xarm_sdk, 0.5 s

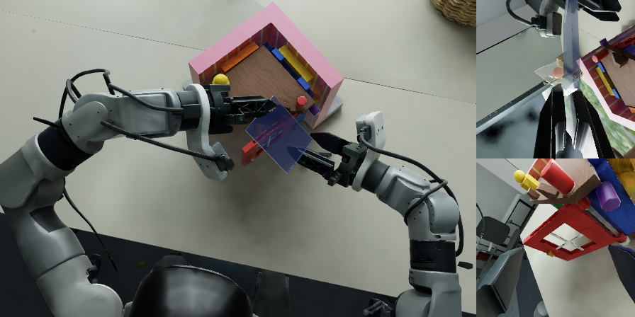R 322 -90 160, 35 90 -26, 55 -42 -72, 82. L 318 -22 295, 39 -81 -43, 19 53 -83, 4. Camera 77 -32 936, 25 5 -97, 20 -98 0
right.set_servo_cartesian([321.8, -90.1, 160.2, -110.1, -40.1, -7.8])
right.set_gripper_position(840)
left.set_servo_cartesian([318.1, -22.1, 295.3, -117.7, 21.0, -165.3])
left.set_gripper_position(40)

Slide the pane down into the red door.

right.set_servo_cartesian([321.6, -90.7, 159.0, -110.5, -40.2, -7.7])
right.set_gripper_position(847)
left.set_servo_cartesian([323.9, -27.6, 296.6, -134.9, 35.6, -178.0])
left.set_gripper_position(0)
